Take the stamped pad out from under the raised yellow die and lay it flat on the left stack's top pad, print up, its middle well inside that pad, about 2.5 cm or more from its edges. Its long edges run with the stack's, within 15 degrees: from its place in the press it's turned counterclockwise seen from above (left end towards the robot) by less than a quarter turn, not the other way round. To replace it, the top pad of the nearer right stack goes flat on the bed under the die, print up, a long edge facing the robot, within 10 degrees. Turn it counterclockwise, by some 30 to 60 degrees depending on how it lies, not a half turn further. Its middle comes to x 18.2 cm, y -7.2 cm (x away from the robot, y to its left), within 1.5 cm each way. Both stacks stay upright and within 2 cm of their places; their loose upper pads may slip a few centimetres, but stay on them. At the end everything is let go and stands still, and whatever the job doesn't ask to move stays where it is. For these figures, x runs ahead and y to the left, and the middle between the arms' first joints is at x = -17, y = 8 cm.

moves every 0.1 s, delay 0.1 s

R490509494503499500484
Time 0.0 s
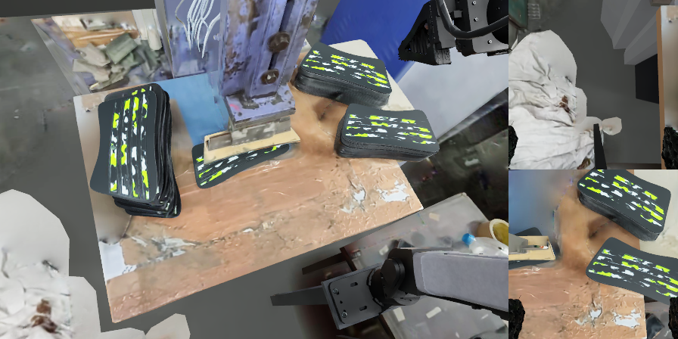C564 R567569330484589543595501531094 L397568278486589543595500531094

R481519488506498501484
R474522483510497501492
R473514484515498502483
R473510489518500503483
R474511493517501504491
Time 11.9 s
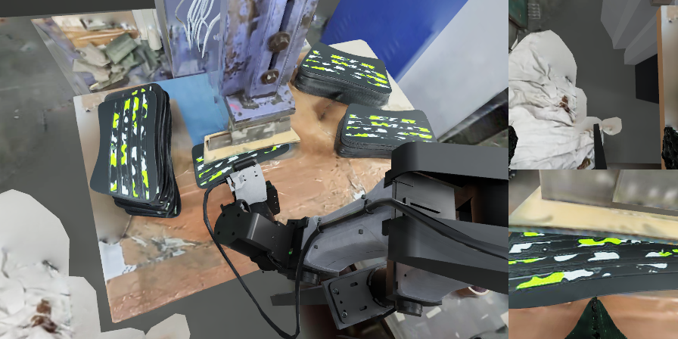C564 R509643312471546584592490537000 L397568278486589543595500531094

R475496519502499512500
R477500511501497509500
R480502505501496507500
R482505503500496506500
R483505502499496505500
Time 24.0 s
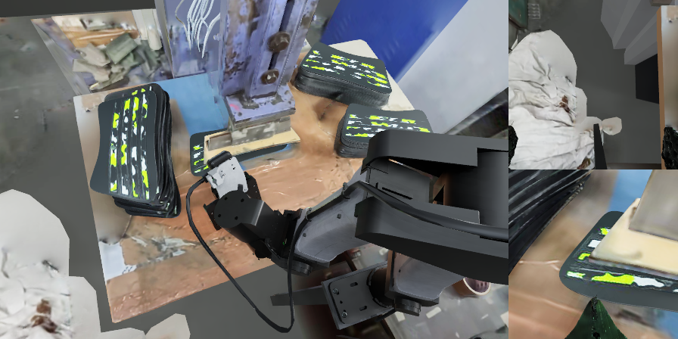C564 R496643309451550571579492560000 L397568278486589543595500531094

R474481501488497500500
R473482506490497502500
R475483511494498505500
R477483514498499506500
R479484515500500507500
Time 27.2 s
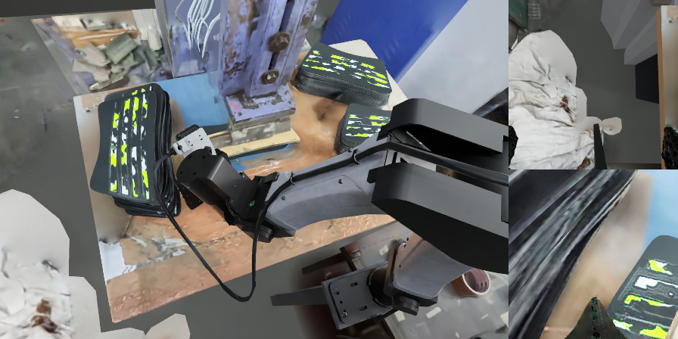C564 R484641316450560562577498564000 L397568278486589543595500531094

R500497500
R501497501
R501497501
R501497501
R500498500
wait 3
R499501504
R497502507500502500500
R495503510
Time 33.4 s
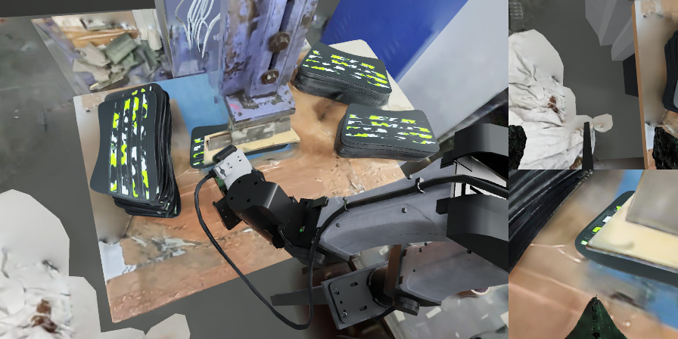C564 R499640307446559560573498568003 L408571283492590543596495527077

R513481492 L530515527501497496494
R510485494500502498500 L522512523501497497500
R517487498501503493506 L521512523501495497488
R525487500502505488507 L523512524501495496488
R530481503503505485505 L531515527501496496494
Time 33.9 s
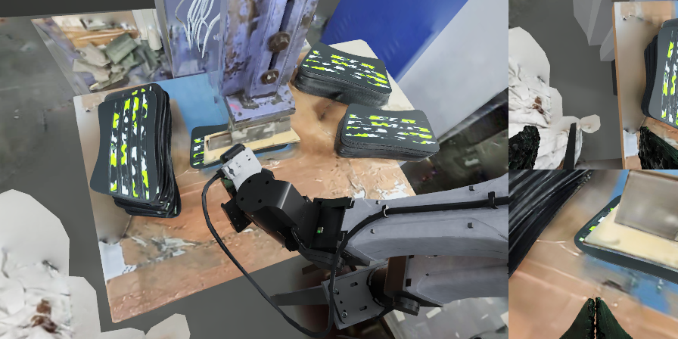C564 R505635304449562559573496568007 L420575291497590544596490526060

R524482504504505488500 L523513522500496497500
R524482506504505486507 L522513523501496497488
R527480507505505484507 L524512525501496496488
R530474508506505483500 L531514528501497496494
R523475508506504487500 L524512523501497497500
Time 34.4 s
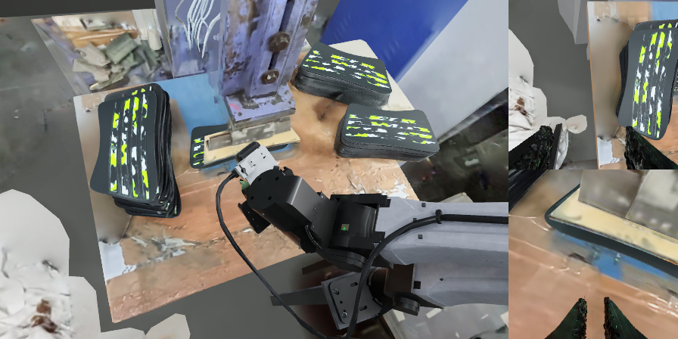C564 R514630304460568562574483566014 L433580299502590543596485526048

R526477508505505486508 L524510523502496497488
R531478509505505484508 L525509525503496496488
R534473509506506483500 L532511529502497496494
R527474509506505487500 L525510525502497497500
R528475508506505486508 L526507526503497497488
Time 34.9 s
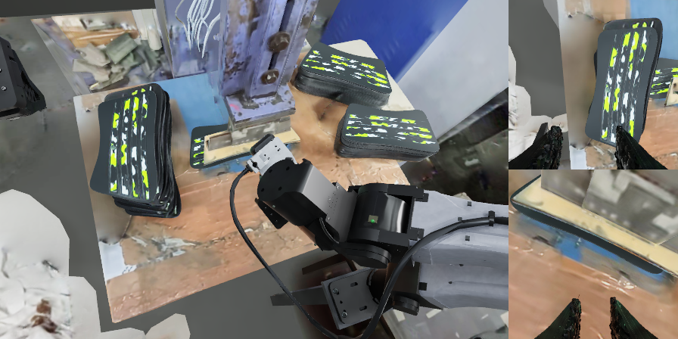C564 R523624305473571565572470563021 L444587306507591540595482526036

R532475508506505484508 L527502528505497496488
R535471509506505483500 L534502532505498495494
R528472508506505487500 L527501528504498496500
R530475508506505486508 L527504528504497496487
R533477508506505485508 L528506528504497495487
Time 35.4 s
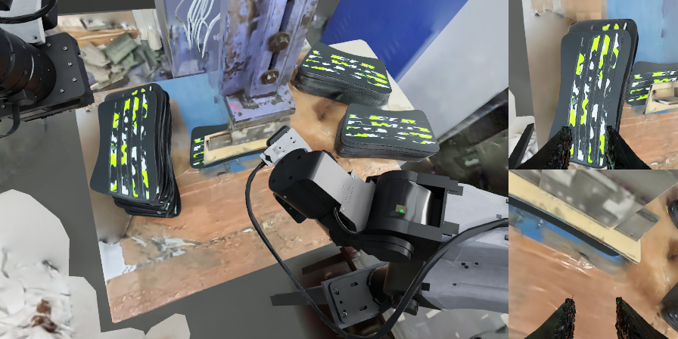C564 R532619307486572568568457559032 L454591314510591541594477526018

R537474510506505483500 L534509531504498494494
R529475509506504487500 L527506526504499495500
R528477509507504486506 L526509527503499496500
R529480509507504485506 L527512528502499496500
R533480511507504483500 L532517532501500497500
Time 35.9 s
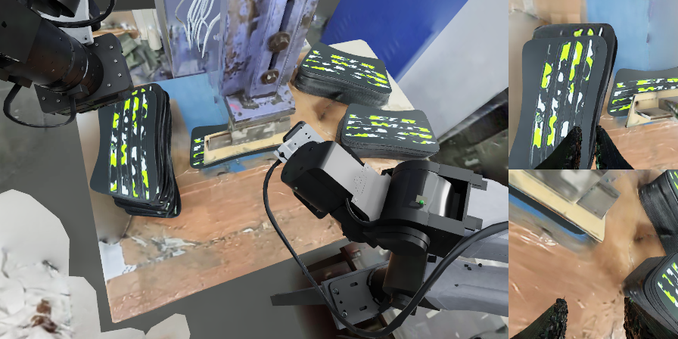C564 R542616308501572570562445556041 L464597322513590541593474527012

R527479510507504487500 L526515525
R526480510507503486500 L523518523500500498494
R527482510507503485500 L522520524500500497494
R530484511507504483500 L525524529499500497500
R525485509507504486500 L522521523
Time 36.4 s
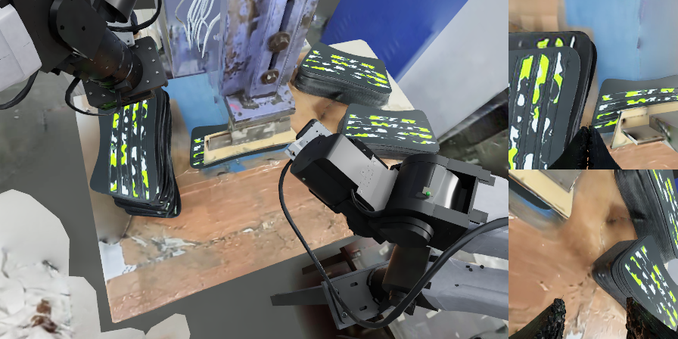C564 R551614311514568572554434552041 L471607331514591538593474527003

R527489509506503485507 L523523520498501498496
R530492509506504483507 L524524520498501497500
R535495510506504481500 L527527525498501497500
R526493509506503485500 L523525518498501497500
R529493512507503483500 L522529514496501498500
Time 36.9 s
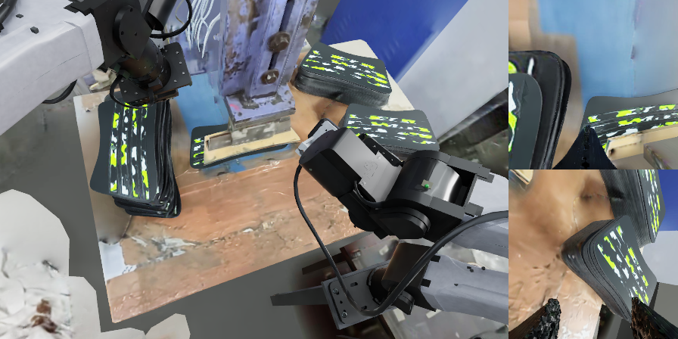C564 R561615314528564572543425550048 L478618339515593534593475527000

R531492514509504482500 L521529513496501499500
R529493513509504483500 L519523513497501499500
R526492513509503483508 L516528506495502500500
R523490514509503484508 L514528502494501500500
R523490514509503485500 L513526501494501500500
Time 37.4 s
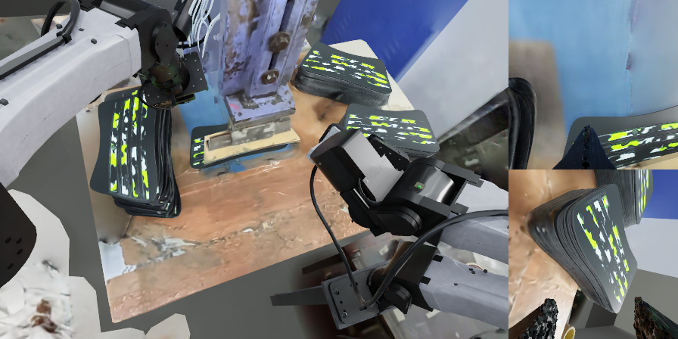C564 R571618317541555573530416546055 L483627344516593532593475527000

R519489513508503487500 L511523499494501500500
R513490512508502491500 L509521496495501500500
R509491512507501495500 L508518495496501500500
R507493511506501497500 L508517496497500500500
R506493510506501498500 L508519496497500500500
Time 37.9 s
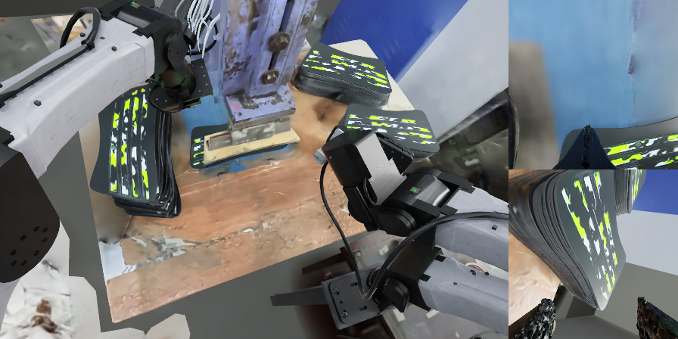C564 R576620320547549574521413544055 L485631345516594530593476527000

R504494510506501499500 L508522496497500500500
R504497509505501499500 L508524497497500500500
R503497509504501500500 L507526496496500500500
R501497507504500500500 L506524496496500500500
R500496505503500500500 L504521495496500501500
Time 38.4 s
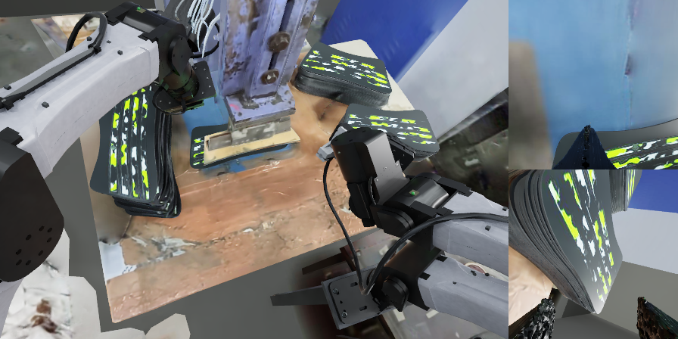C564 R578620322548546575521411541055 L486633345516594530593476527000

R499496504 L505518495497501500500
R500495503 L505516495497501500500
R500495503 L504516495497501500500
R500495503 L504515495497501500500
R500496502 L504515495497500500500
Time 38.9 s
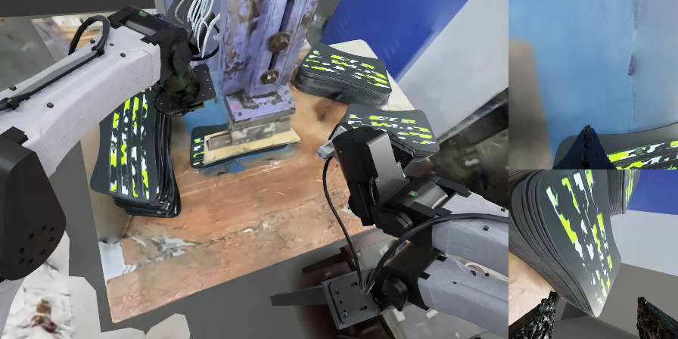C564 R578620323547545576520411541055 L486635345516594530593476527000

R500496502 L503512496
R501497501 L502506498
R501497501
R501497501 L499498501
R500497501 L499497501
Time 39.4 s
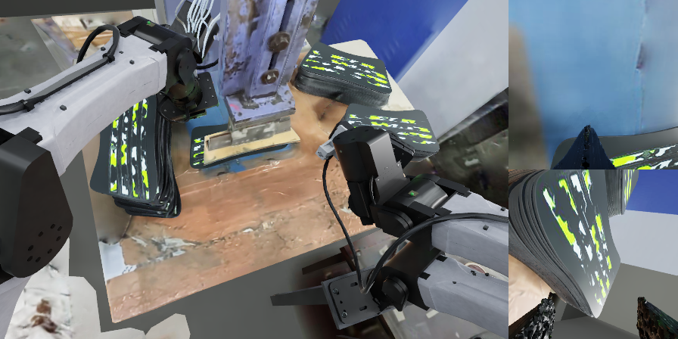C564 R578620323547545576521411540055 L487638344516595527593476528000

R500497501 L499498501
R500497501 L499498501
R500497501 L499498501
R500497501 L499498501
R500497501 L499498500
R499498501 L499498500
hold
L499498500
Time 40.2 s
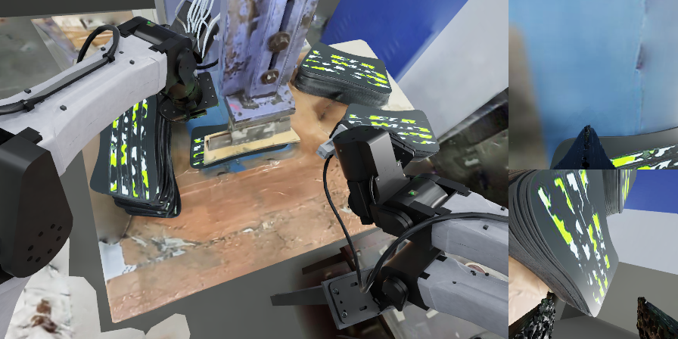C564 R578620323548544576521410539055 L487639344516595527593477528000

L499498501
L500498501
L500497501
L504502501
L506506501
L508507502
L508510502
L509513501
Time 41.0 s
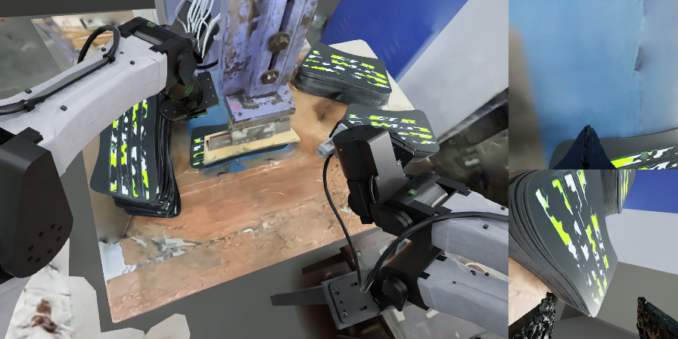C564 R578619323548544576521410539055 L488639344516595528593476528000

L508513501
L506513501
L505512501
L504514501
L503517500
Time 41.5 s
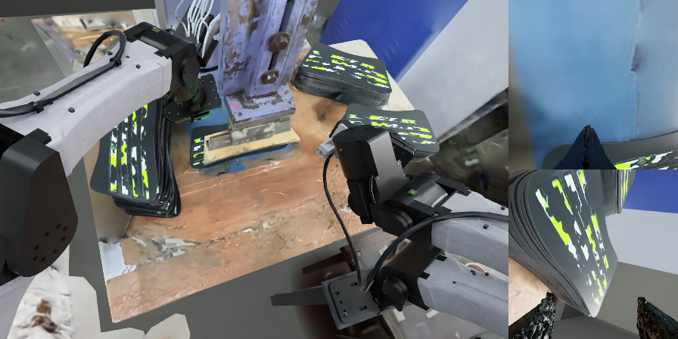C564 R578619323548544576521410539055 L489640345517594529593475528000

L502518499
L502517497
L502515497
L502513497
L502513497
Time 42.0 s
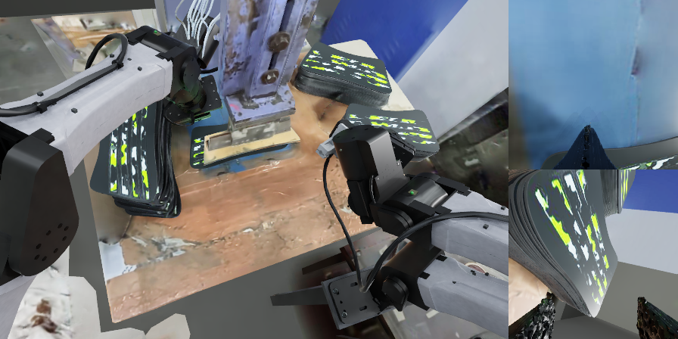C564 R578619323548544576521410539055 L489641345517594529593475528000

L502513497
L501511497
L501508498
L500503499
hold
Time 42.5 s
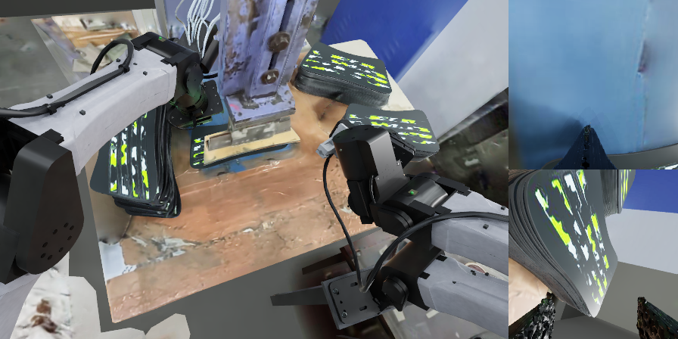C564 R578619323548544576521410539055 L490644344517595528593476527000

hold
L500500500
L500499499
L501499496
L501499494499501500500
L502500491
L502500487498501500500
L501500484496501501500
L500500480495501501500
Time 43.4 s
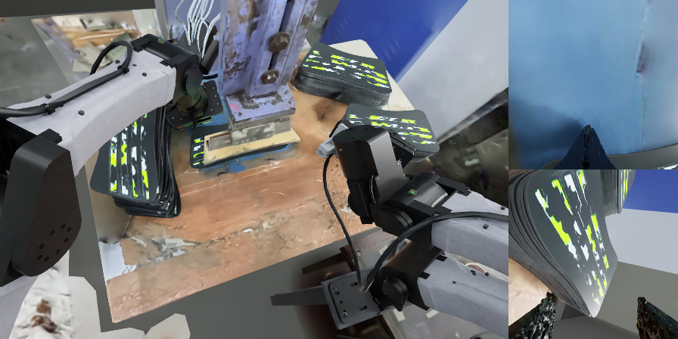C564 R578619323548544576521410539055 L490644344517594529593475527000

L499501477493502502500
L499500474492502502500
L498500471490503503500
L497501468489503503500
L496501465488503503500
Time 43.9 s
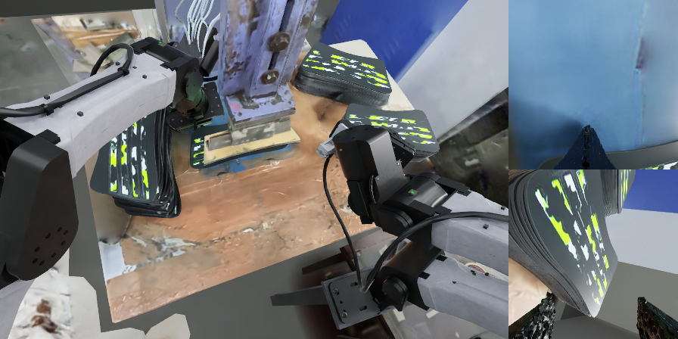C564 R578619323548544576521410539055 L491644344517594530593475527000

L495501463487503503500
L495501466487503503500
L494501466486503503500
L493501464486504503500
L493501463485504503500
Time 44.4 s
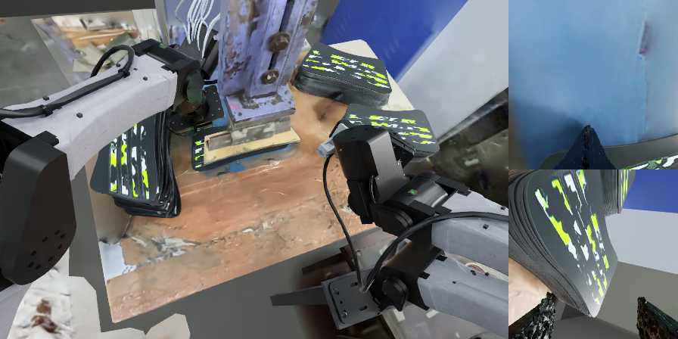C564 R578619323548544576521410539055 L491644341517595528593475527000

L492501461484504504500
L492501460484505504500
L492501460484505504500
L492501462485505504500
L492501465486504504500
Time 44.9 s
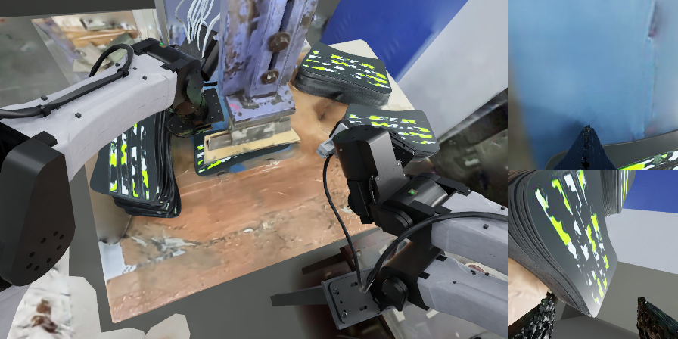C564 R578619323548544576521410539055 L491644339517596524593477527000

L492501467487504504500
L492501468488504504500
L493501469488504504500
L492501469488504504500
L493501472489503503500
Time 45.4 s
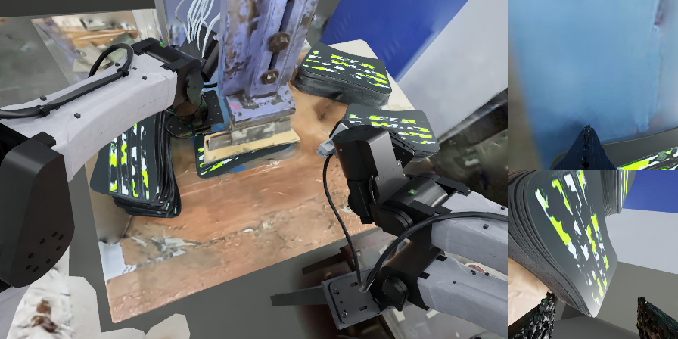C564 R578619323548544576521410539055 L490644336517596520594478526000

L493501477491502503500
L493501479492502503500
L493501480491502503500
L493501480491502503500
L493501479491502503500
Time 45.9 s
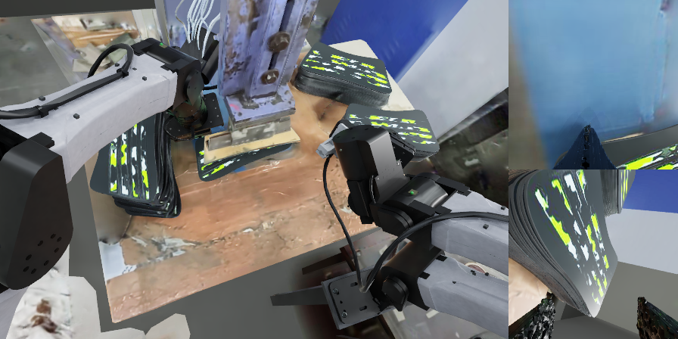C564 R578619323548544576521410539055 L490644336517597520594478526000

L493501480491502503500
L493501480491502503500
L493501480491502503500
L493501480491501503500
L493501480491501503500
L493501480491501503500
L500500500500500500500
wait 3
L497500499498499497500
L495499499497499494500
L493499499496499493500
L491499499496499493500
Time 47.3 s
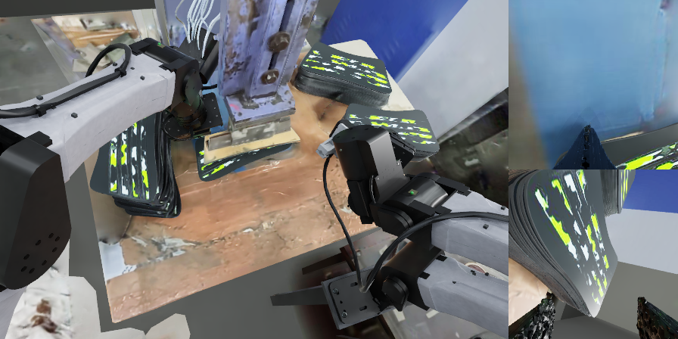C564 R578619323548544576521410539055 L490644335520596518593475526000

L492499499497499496500
L493499499498499498500
L493500496497499498500
L494500493497499498500
L494500490496499498500
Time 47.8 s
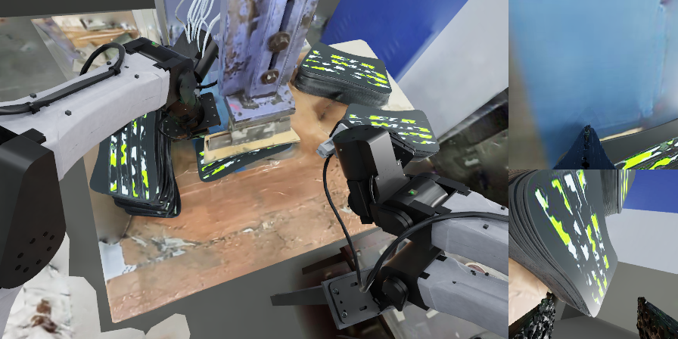C564 R578619323548544576521410539055 L490644335523596518593473525000

L494500487495499499500
L493501484494499499500
L492501481493498500500
L492502478492498501500
L492502475491498501500
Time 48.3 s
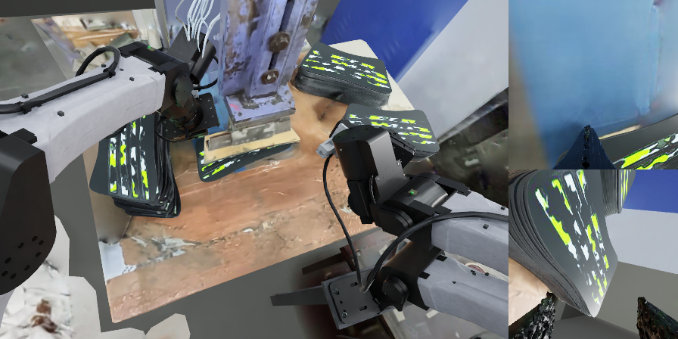C564 R578619323548544576521410539055 L490644335525595521593470523000

L492503472490499502500
L493504469489499503500
L493505470488499503500
L494506467487499503500
L494506465487499504500
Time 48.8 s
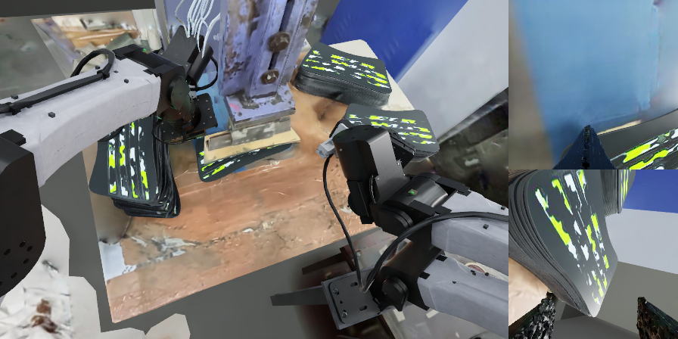C564 R578619323548544576521410539055 L490643334525594523592470524000

L495506464487499504500
L495507462486500504500
L497508460485501504500
L497502475491499502500
L497502483493498502500
